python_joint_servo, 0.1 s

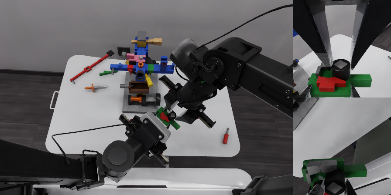R joints 40 88 75 -68 -11 84, 215 -88 216, -3 25 -97, -70 -70 -16, 23. L joints -74 94 26 56 -34 7, 199 -55 200, 74 -64 -20, -68 -71 -19, 44. Camera 0 -1 700, 48 -2 -88, 1 -100 3
right.servo_j([0.694, 1.537, 1.309, -1.186, -0.188, 1.469])
right.gripper.move(0.023)
left.servo_j([-1.296, 1.639, 0.455, 0.986, -0.586, 0.125])
left.gripper.move(0.044)

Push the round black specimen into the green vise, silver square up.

right.servo_j([0.695, 1.535, 1.320, -1.140, -0.197, 1.469])
right.gripper.move(0.000)
left.servo_j([-1.301, 1.645, 0.453, 0.998, -0.562, 0.128])
left.gripper.move(0.000)
